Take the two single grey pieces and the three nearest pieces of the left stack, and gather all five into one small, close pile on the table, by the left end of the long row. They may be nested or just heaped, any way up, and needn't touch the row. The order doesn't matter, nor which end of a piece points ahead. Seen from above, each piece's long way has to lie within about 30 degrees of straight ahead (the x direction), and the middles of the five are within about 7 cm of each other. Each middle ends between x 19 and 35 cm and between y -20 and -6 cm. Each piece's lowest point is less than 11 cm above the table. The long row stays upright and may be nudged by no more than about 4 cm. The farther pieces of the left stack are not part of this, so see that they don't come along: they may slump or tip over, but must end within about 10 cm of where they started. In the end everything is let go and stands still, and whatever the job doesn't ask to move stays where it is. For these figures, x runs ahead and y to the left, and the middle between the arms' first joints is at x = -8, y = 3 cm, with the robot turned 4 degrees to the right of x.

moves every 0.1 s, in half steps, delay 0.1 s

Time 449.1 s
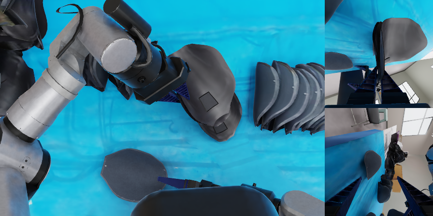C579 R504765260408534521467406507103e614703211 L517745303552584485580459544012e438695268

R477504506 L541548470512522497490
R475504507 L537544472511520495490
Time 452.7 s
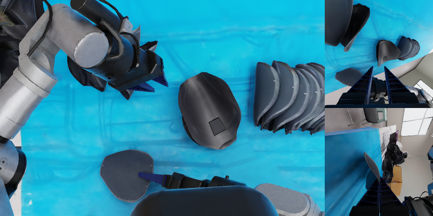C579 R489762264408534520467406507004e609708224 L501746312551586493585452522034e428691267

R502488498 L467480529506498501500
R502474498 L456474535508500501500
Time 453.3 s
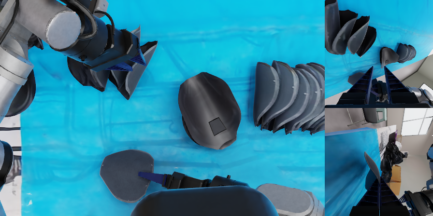C579 R489756264408535521466406508004e612704229 L490738321549587499585452519034e424684268

R496454500 L475436525
R496484496 L493480509
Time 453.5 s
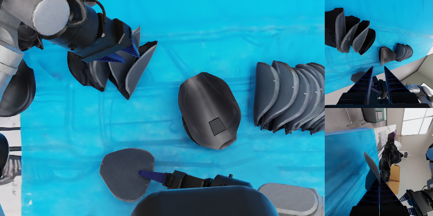C579 R489750264408534521466406507004e614702232 L487730324550587500585451519034e424681270

hold
hold
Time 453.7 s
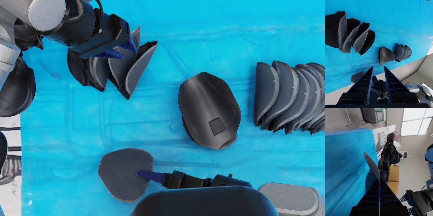C579 R489749264408534520467406507003e614701233 L487729324550587500585451519034e424679270

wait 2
R500500500455516509498
R500500500411532519498
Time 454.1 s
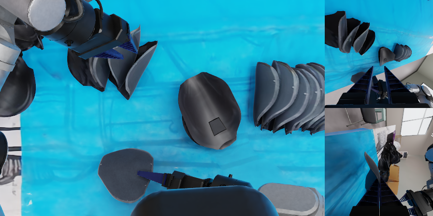C579 R489750264408534520468406515003e614701233 L487729324550587500585451519034e424679270

R498496500401536522498
R500496500401538522498
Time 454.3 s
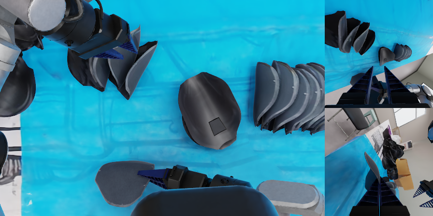C579 R489750263408535520479416551003e615701234 L487729324550587500585451519034e424679270

R500496502403538522498
R500496502403538522498
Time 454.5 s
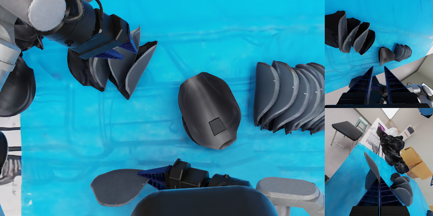C579 R489750263408535520495440580003e615700235 L487729324550587500585451519034e424679270

R500498502401538522498
R500498504401538522498
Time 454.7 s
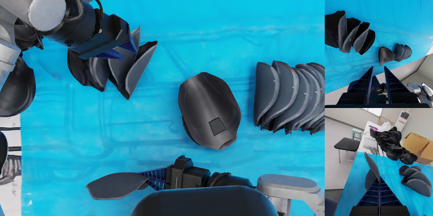C579 R489749263408535520511474596003e615700235 L487729324550587500585451519034e424679270

R500498504401538522498
R502500504401538522498
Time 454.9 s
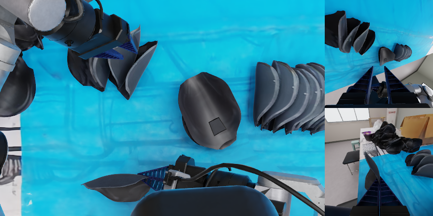C579 R489749263408535520525512596003e615700235 L487729324550587500585451519034e424679270

R502500504401538522498
R501502506403538520498
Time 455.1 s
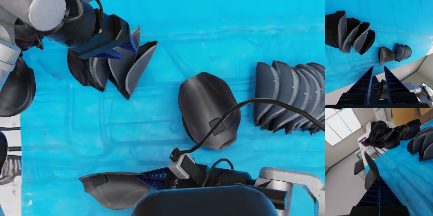C579 R489749263408535520536549580003e615700236 L487729324550587500585451519034e424679270

R501502506403538522498
R501500506401538522498
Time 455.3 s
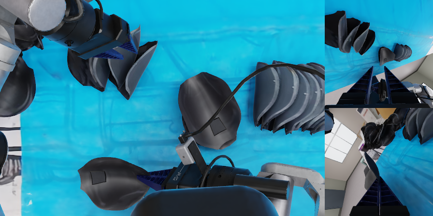C579 R489749263408535520540576551003e615700236 L487729324550587500585451519034e424679270

R504502504401538522498
R502502502401538522498
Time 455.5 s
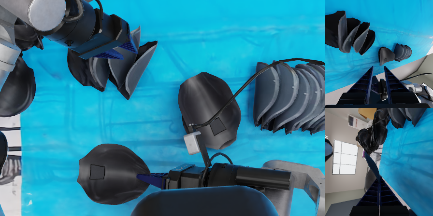C579 R489749264408534520537592513003e615699237 L487729324550587500585451519034e424679270

R529508515447532510498
R555510532494526497498
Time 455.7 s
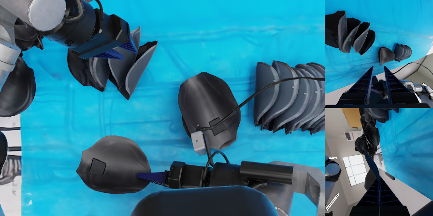C579 R490749264409534522530593480003e615699236 L487729324550587500585451519034e424679270

R555506530505524494498
R553502532506524497498
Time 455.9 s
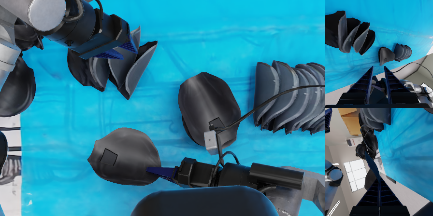C579 R496750268412536530530593477003e617698229 L487729324550587500585451519034e424679270

R558502536506526499498
R553504530506524497498
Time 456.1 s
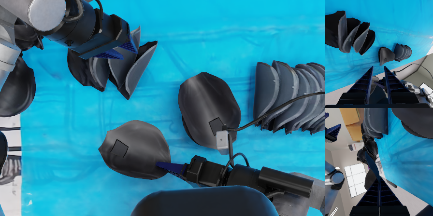C579 R501750271415536538529593477003e618698221 L487729324550587500585451519034e424679270

R553504530507524495498e498496429
R559502534506526497498
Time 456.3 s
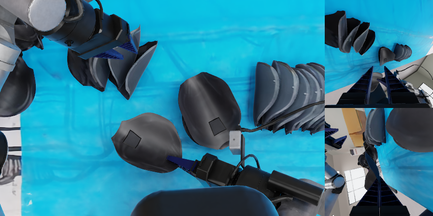C579 R507751274419537546529593477003e619697214 L487729324550587500585451519034e424679270

R553504532506524499498
R553504532506524497498
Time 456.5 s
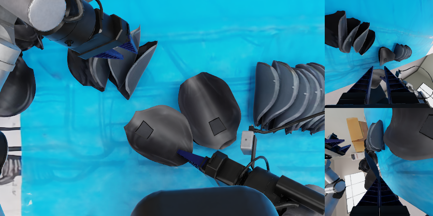C579 R513751277424536554528593477003e618697208 L487729324550587500585451519034e424679270

R561506535506526497498
R555504530506524497498
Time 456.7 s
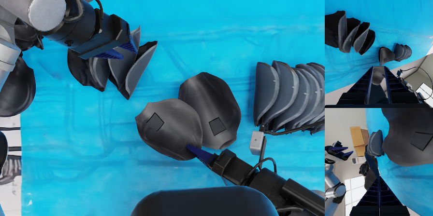C579 R518751281429535561527594477003e617697202 L487729324550587500585451519034e424679270

R555508530506524497498
R563508535508528497498
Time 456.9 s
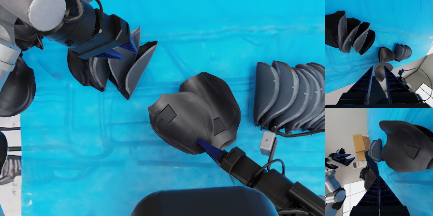C579 R523752284435535568526594477003e615697197 L487729324550587500585451519034e424679270

R555508530506524497498
R548520525504522496498
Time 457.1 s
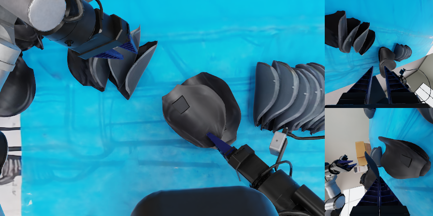C579 R529752287442533574525594477003e613697192 L487729324550587500585451519034e424679270

R548528525506522497498
R533524516504516496498
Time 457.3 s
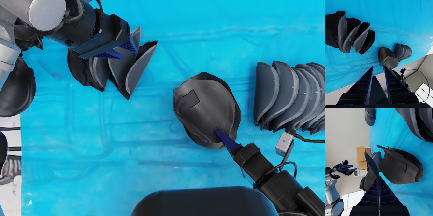C579 R534754290448532579524594477003e610698189 L487729324550587500585451519034e424679270

R519528506502510498498
R513534505502506500498e502510516
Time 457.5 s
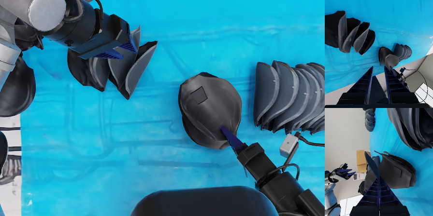C579 R537757291452531582524595478003e608700188 L487729324550587500585451519034e424679270

R512538503500504500498e506510521
R508522503
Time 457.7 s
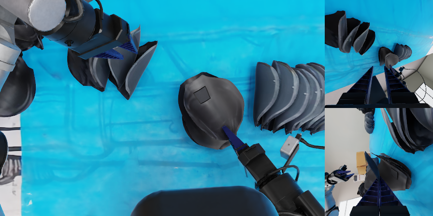C579 R538760292454531583523595478003e608701189 L487729324550587500585451519034e424679270

R504518500500502498498
R504518500502504498498
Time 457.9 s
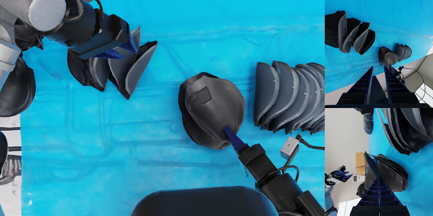C579 R539762292455531584523595477003e608701190 L487729324550587500585451519034e424679270

R502518500
R502518500
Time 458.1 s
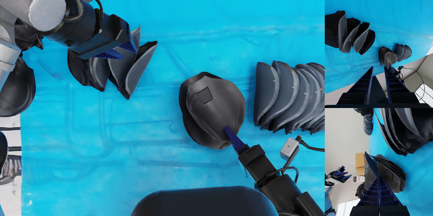C579 R540764292456531585523595478003e607702191 L487729324550587500585451519034e424679270

R502516502500502500498
R502516500
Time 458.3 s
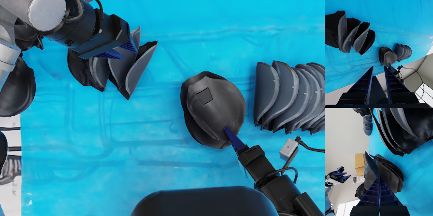C579 R540766292457530585523595478003e607703191 L487729324550587500585451519034e424679270

R502514500500502500498
R502510502
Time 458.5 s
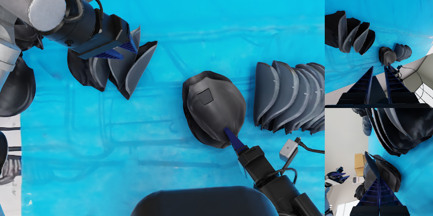C579 R540767292457531585523595478003e606703192 L487729324550587500585451519034e424679270

R500506502
hold
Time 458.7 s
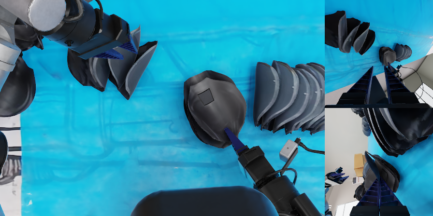C579 R541768292458531585523595477003e606704192 L487729324550587500585451519034e424679270

hold
hold
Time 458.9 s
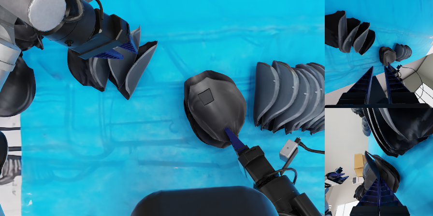C579 R541768292458531585523595477003e606704192 L487729324550587500585451519034e424679270

R498500500500502500523
R498500500500502500523
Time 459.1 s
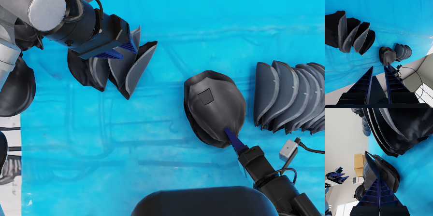C579 R540768292458531585523595477006e606704192 L487729324550587500585451519034e424679270

R500500498500500500517
hold
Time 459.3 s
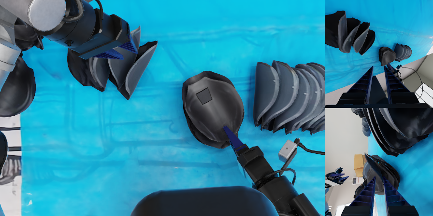C579 R540768292458531585523595477024e605704191 L487729324550587500585451519034e424679270

hold
hold
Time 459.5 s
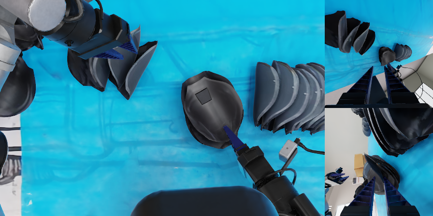C579 R540768292458531585523595477025e606704192 L487729324550587500585451519034e424679270

hold
R508494483
R518488466
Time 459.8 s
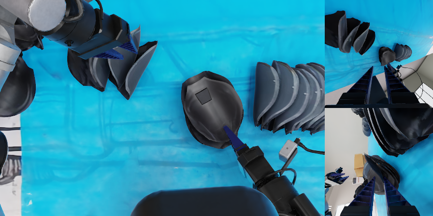C579 R541768291458530585523595478025e606703191 L487729324550587500585451519034e424679270

R523484452
R524478448
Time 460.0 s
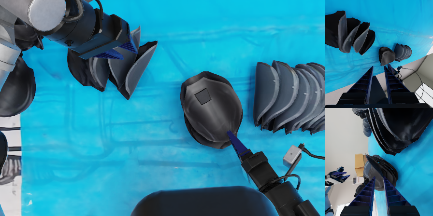C579 R543766288458530586523595478025e608700189 L487729324550587500585451519034e424679270

R519462456
R514450467
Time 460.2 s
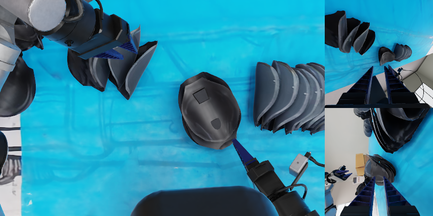C579 R545764283458530585523595478025e610696187 L487729324550587500585451519034e424679270

R510430481
R507420487
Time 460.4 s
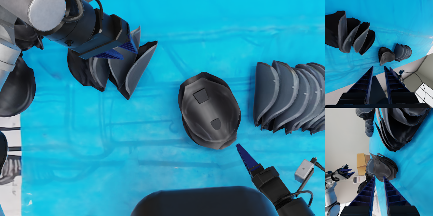C579 R546758280458531585523595478025e612690183 L487729324550587500585451519034e424679270

R503446494
R500482498
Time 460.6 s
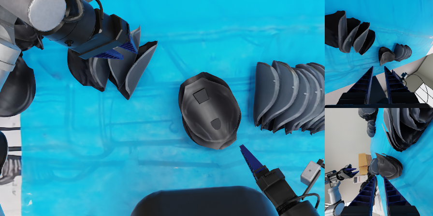C579 R547751279458530585523595478025e613686181 L487729324550587500585451519034e424679270

hold
hold
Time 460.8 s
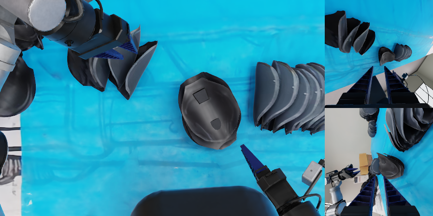C579 R547749279458530586523595478025e613685180 L487729324550587500585451519034e424679270

hold
hold
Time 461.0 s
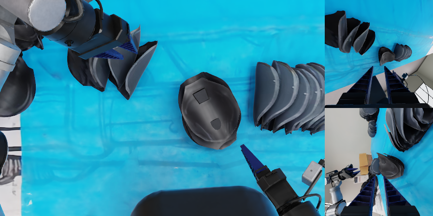C579 R547749279458530586523595478025e613685180 L487729324550587500585451519034e424679270

hold
hold
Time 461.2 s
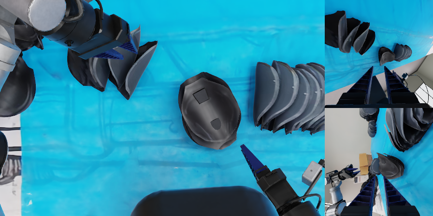C579 R547749279458530586523595478025e613685180 L487729324550587500585451519034e424679270

hold
hold
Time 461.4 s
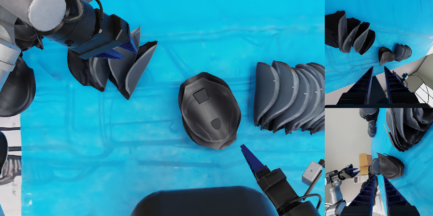C579 R547749279458530585523595478025e613685180 L487729324550587500585451519034e424679270

hold
hold
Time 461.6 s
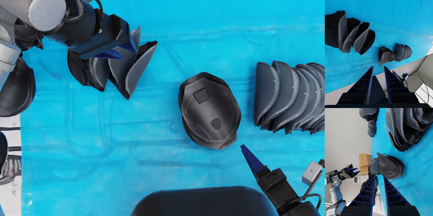C579 R547749279458530585523595478025e613685180 L487729324550587500585451519034e424679270

hold
hold
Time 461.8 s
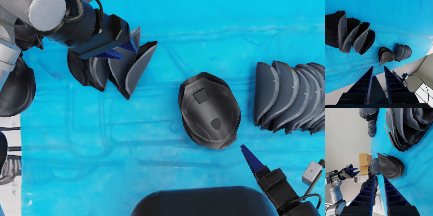C579 R547749279458530585523595478025e613685180 L487729324550587500585451519034e424679270

done
